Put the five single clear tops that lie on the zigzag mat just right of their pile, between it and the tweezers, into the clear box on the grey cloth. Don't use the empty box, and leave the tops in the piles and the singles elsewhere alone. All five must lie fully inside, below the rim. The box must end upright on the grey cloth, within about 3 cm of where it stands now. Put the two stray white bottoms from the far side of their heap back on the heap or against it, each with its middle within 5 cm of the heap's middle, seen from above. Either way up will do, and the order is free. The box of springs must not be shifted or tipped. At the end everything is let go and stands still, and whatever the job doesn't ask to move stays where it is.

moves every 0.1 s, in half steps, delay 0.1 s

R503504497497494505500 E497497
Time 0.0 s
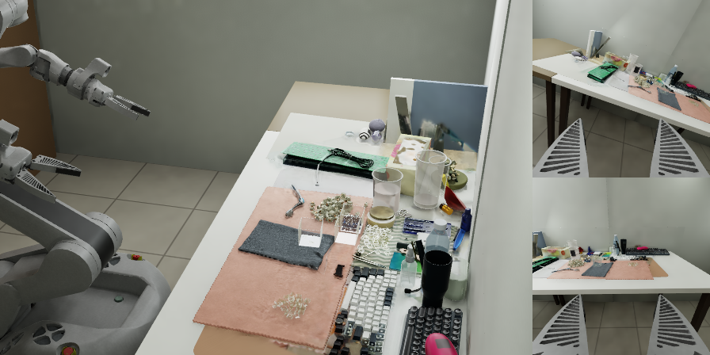C528 R373719647592533477476501403119e220683706 L402726770589539475488468406119e241680798 E500530

R507506496495490512500
R514506496492484517486
R519506495491478519486
R523508494490474523483
R527506493487472528489
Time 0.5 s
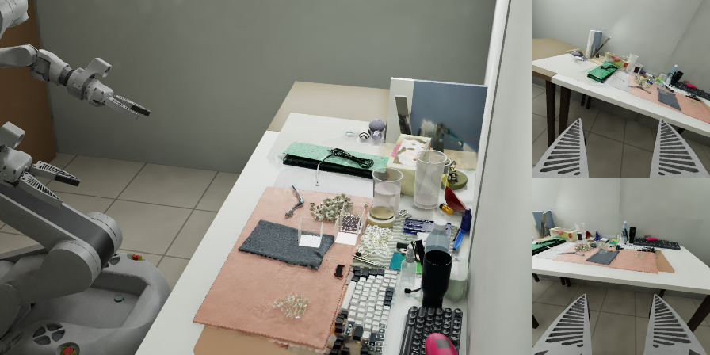C528 R375723645588546487489493401101e226696692 L402726770589539475488468406119e241680798 E500530

R532504489485468531481
R535504485481464532487e620528255
R538508478480462532479e590420207
R532520471476458543485e599342199
R530522463473452553478e627294214
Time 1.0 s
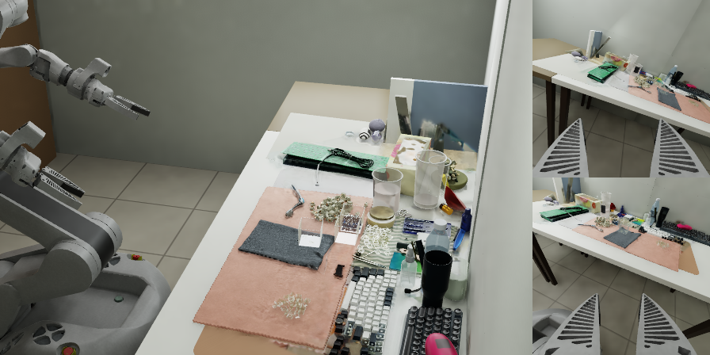C528 R381728645576565503517485403064e250707648 L402726770589539475488468406119e241680798 E500530

R535518452468446558485e651252249
R540510448466446559478e664224306
R541512452466446559486e685260362
R540510448465448557483e705348413
R549490413462452551490e704402450
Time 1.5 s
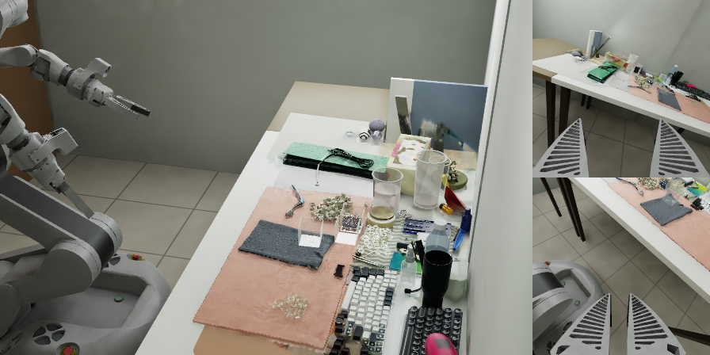C528 R384739648546587516555486418025e273677611 L402726770589539475488468406119e241680798 E500530

R549482396460452554500e699418468
R546478393459450558500e703412480
R544472391458450559500e702400488
R540468392456448559500e699374493
R534462394455450555500e683360497
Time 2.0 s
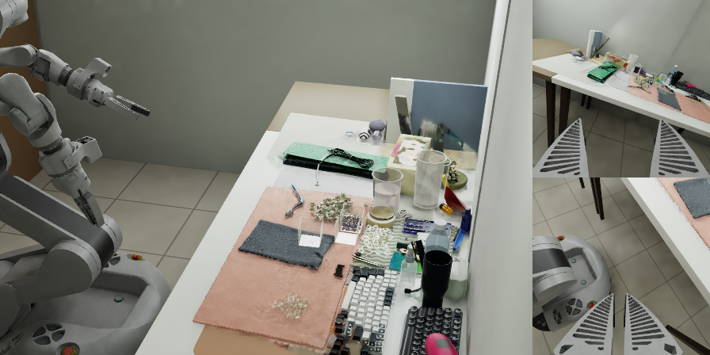C528 R390746647526595518573493432017e295673608 L402726770589539475488468406119e241680798 E500530

R529456389451454550500e666350502
R519450385455462541500e631360501
R517444386458472530500e596378502
R519440400465482517500e562402500
R526442433478492504500e533436500
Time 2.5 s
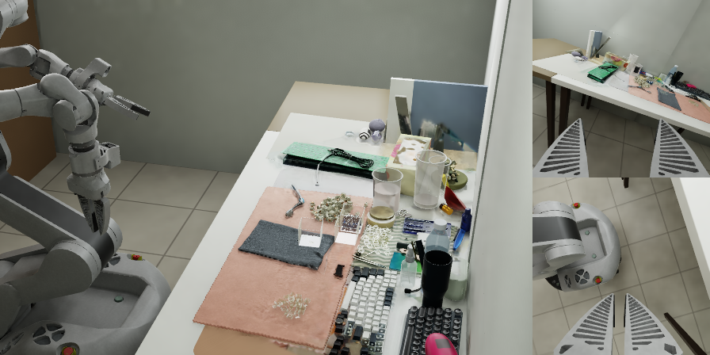C528 R390747639499600507586504449017e314662608 L402726770589539475488468406119e241680798 E500530

R532458479494498493500
R510490497
R504498499
R504498499
R504498499
hold
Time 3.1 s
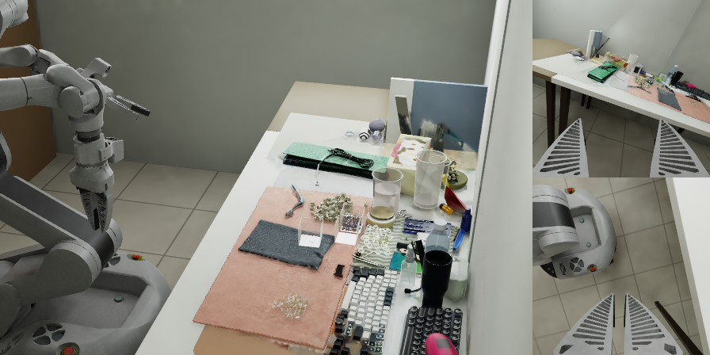C528 R393741633500600501587501451017e318655608 L402726770589539475488468406119e241680798 E500530

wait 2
B505500502
B510500504
B515501506
B519501507
B521501507
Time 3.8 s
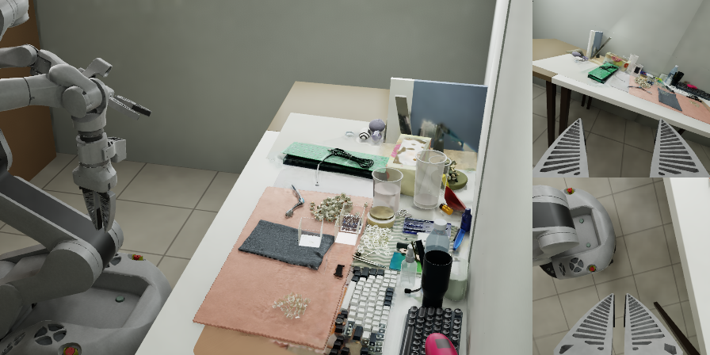C528 R396741633500600501588501452017e320655608 L403726770589539476489468406119e242680797 E500530

B521501507
B522502507
B522502507
B522502507
B522502507
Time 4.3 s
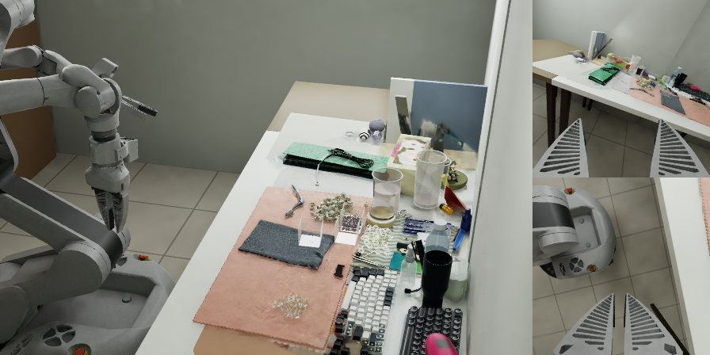C528 R403741633500600501588501453017e328655606 L408726770589539477490468406119e247680794 E500530

B522502507
B522502507
B522502507
B522502508
B522502508
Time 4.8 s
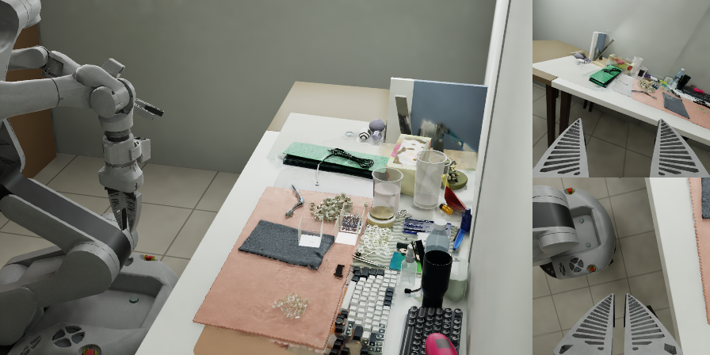C528 R411741633500600501589501455017e336655605 L413726770590539479492468406119e252680791 E500530

B521502508
B521502507
B521502507
B522502507
B522502507
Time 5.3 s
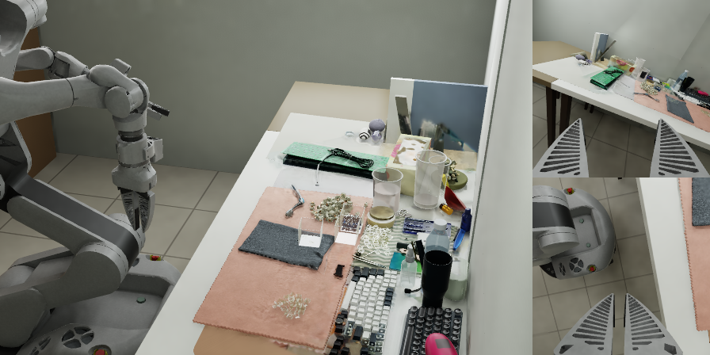C528 R419741633500600501590501456017e344655604 L418726770590539481494468405119e256680788 E500530

B522502508
B522502507
B522502507
B522502507
B522502507
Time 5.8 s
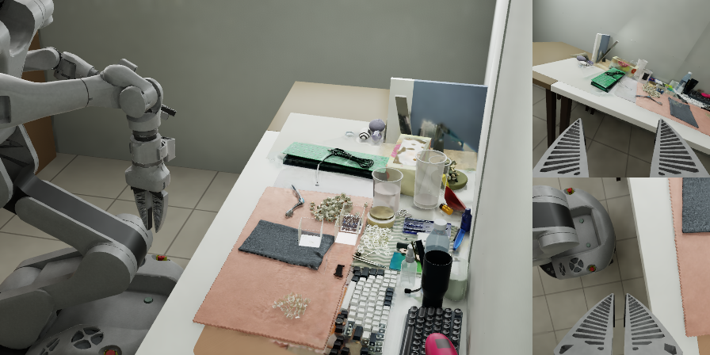C528 R426741633500600501591501458017e353655603 L424726771590539482495468405119e261680786 E500530

B522502508
B522502508
B522502508
B522502507
B522502507
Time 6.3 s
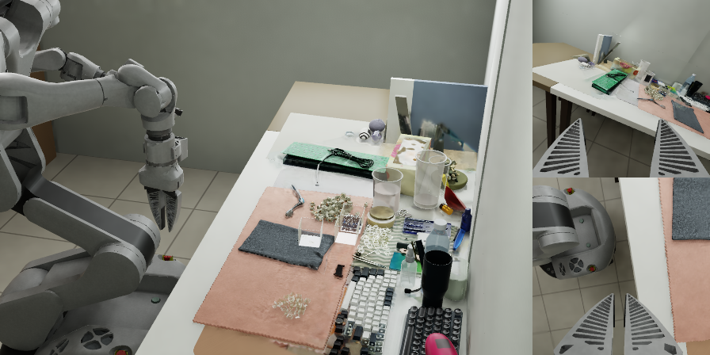C528 R434741634500600501592501460017e361655602 L429726771591539484497468405119e266680783 E500530

B522502507
B522502507
B522502507
B522502507
B522502507
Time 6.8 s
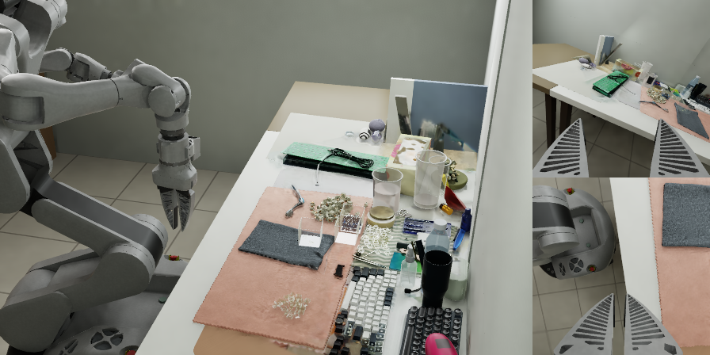C528 R442741634500600501592501461017e370655601 L434726772591539486499468405119e271680781 E500530

B522502507
B522502507
B522502508
B522502508
B522502508
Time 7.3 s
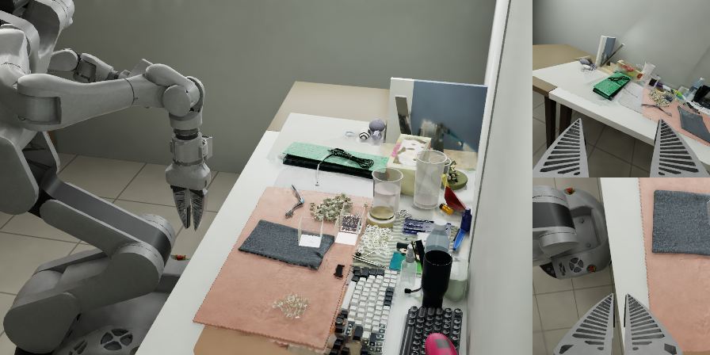C528 R450741635500600501593501463017e378655600 L440726772591539487501468405119e277680778 E500530

B522502507
B522501507
B522501507
B522501507
B522502507
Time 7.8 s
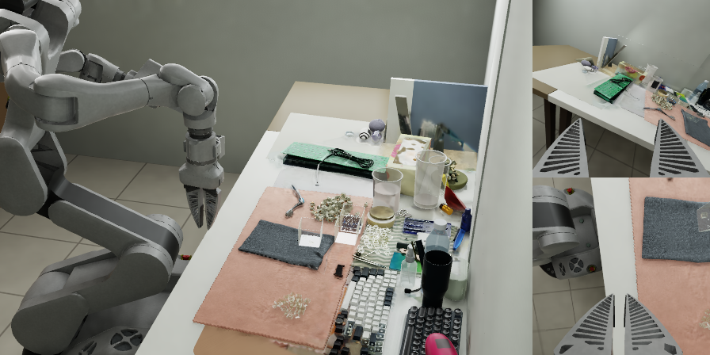C528 R458741636500600501594501465017e386655600 L445726773591539489502468405119e282680776 E500530

B522502507
B522502507
B522502508
B522502508
B522502508
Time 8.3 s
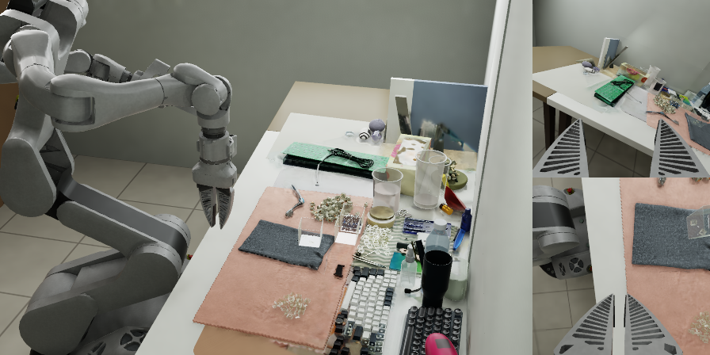C528 R465741637500600501594501467017e395655600 L450726774592539491504468405119e287680774 E500530

B522502507
B522502507
B522502507
B522502507
B522502507
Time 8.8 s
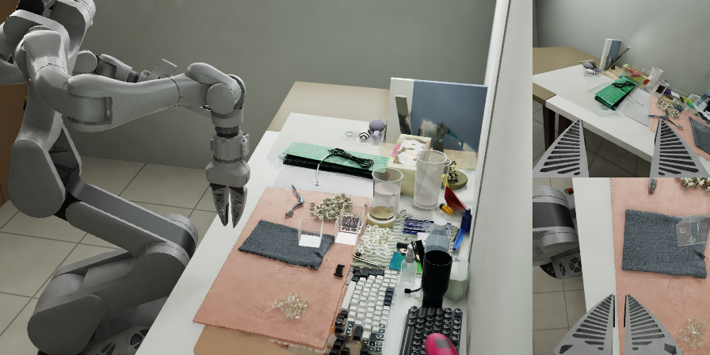C528 R473741638500600501595501468017e403655600 L455726774592539492506468405119e292680772 E500530

B522501507
B522501507
B522501508
B522502508
B522502508
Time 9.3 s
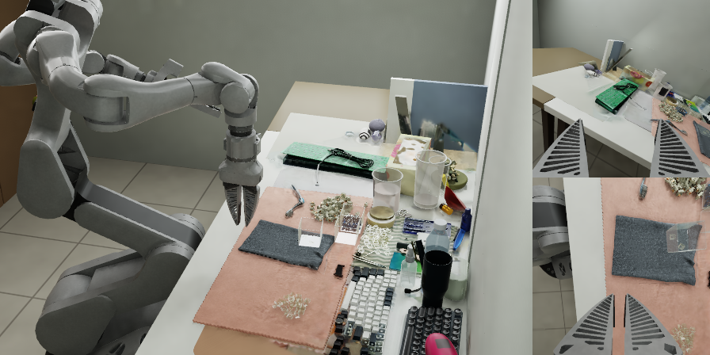C528 R481741639500600501595501470017e411655599 L460726775592539494508468406119e297680770 E500530

B522502507
B522502507
B522502507
B522502507
B522501507
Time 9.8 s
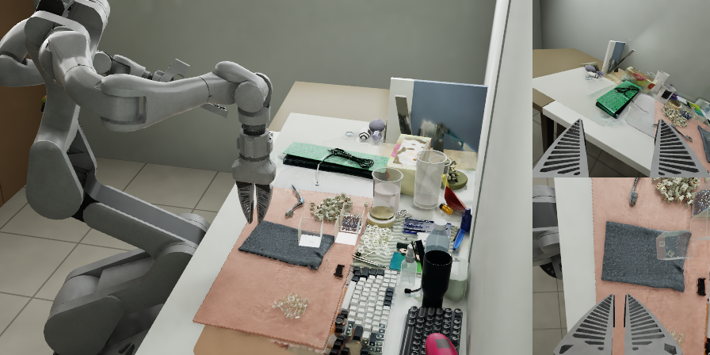C528 R488741641500600501596501472017e420655600 L465726776592539496509468406119e303680768 E500530

B522501507
B522501507
B522502508
B522502508
B522502508
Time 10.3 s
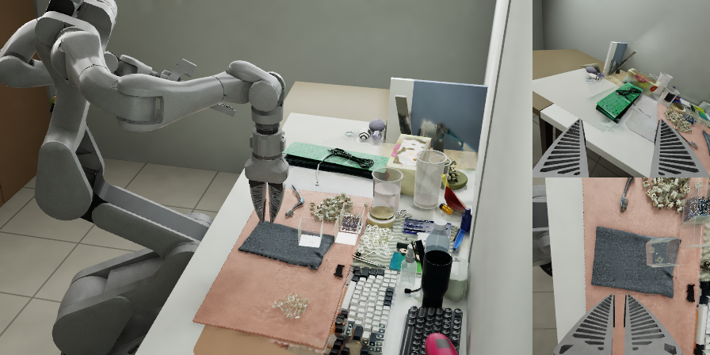C528 R496741642500600501596501474017e428655600 L471726777592539497511468406119e308680766 E500530

B522502507
B522502507
B522501507
B522501507
B522501507
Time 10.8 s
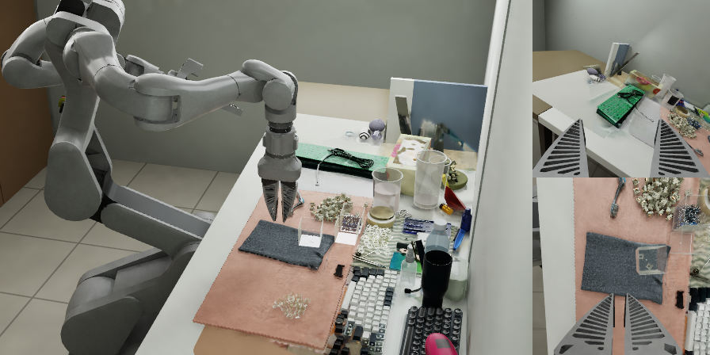C528 R503741644500600501597501475017e436655600 L476726779592539499513468406119e313680764 E500530

B522502508
B522502507
B522502508
B522502507
B522501507
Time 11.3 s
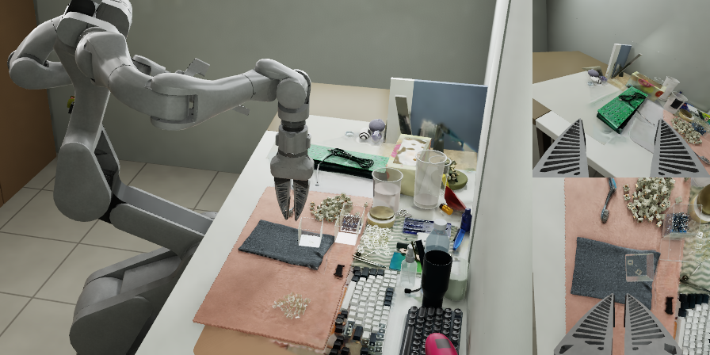C528 R511741646500600501597501477017e445655601 L481726780592539501514468406119e319680762 E500530

B522501507
B522501507
B522501508
B522502508
B522502508
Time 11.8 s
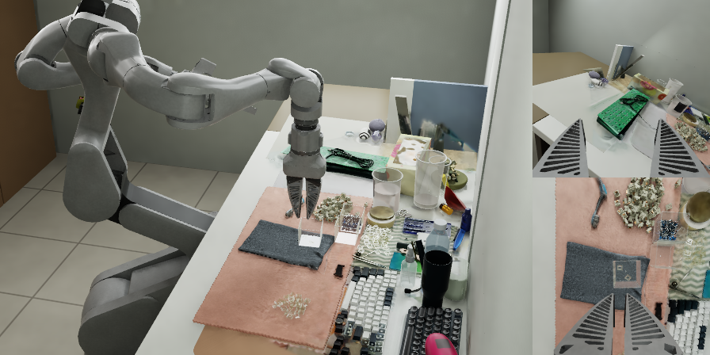C528 R518741648500600501598501479017e453655602 L486726781592539502516468407119e324680761 E500530

B522502507
B522502507
B522501507
B522501507
B522501507
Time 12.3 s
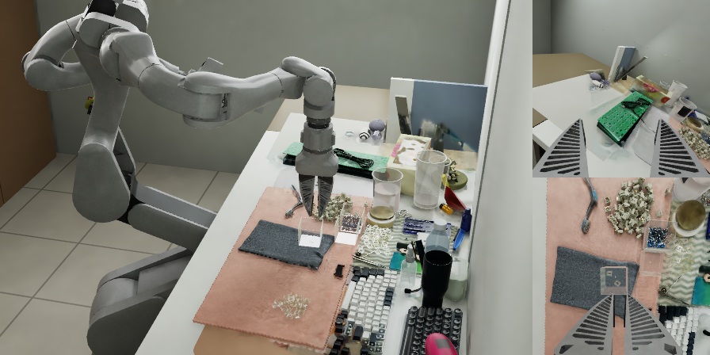C528 R526741650500600501598501481017e461655603 L491726783592539504518468407119e329680759 E500530

B522501507
B522502508
B522502507
B522502507
B522501507
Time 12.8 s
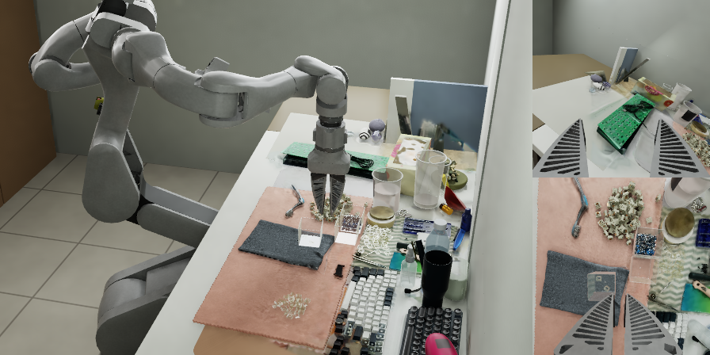C528 R533741652500600501598501482017e470655604 L496726784592539506520468407119e335680758 E500530

B522501508
B522501508
B522501508
B522502507
B522502507
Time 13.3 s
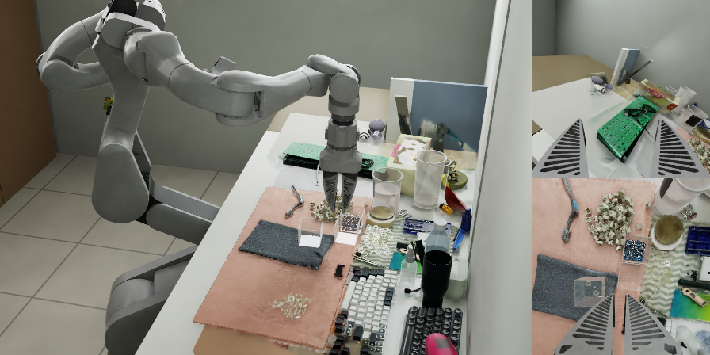C528 R541741655500600501599501484017e478655605 L501726786592539508521468408119e340680756 E500530

B522502507
B517501505
B512501503
B508500501
hold
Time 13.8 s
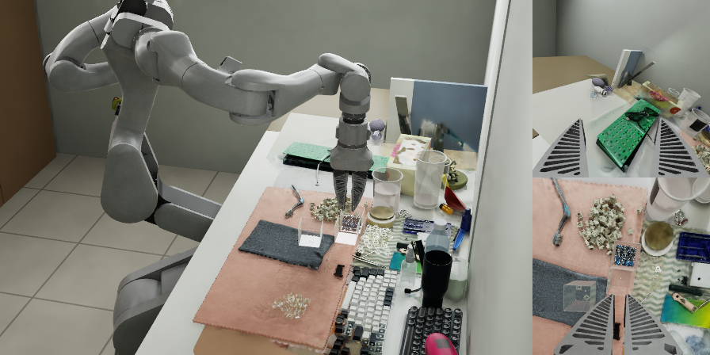C528 R547741657500600501599501486017e485655606 L505726787592539509522468408119e345680756 E500530

hold
hold
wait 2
R505500490
R512502481498502500500
R525518458498508500508
